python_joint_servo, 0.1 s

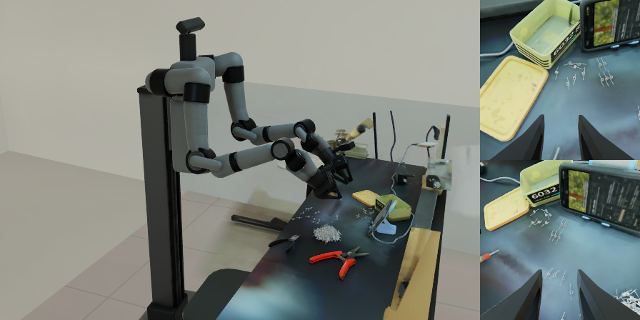R joints -5 16 6 -111 10 65 -38, 614 -177 114, 60 51 -62, 42 -86 -31, 31. L joints -4 -4 -20 -103 -1 59 1, 627 4 92, 71 -25 -66, -33 -94 0, 29. Torso joints 705. Base. Camera 795 -1804 816, -28 90 -34, 95 30 0
right.servo_j([-0.088, 0.280, 0.100, -1.931, 0.170, 1.132, -0.662])
right.gripper.move(0.031)
left.servo_j([-0.061, -0.077, -0.345, -1.790, -0.021, 1.028, 0.014])
left.gripper.move(0.029)
torso.move(0.705)
base.move(0.000, 0.000, 0.000)

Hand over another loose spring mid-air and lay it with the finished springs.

left.servo_j([-0.059, -0.077, -0.345, -1.806, -0.021, 1.036, 0.014])
left.gripper.move(0.030)
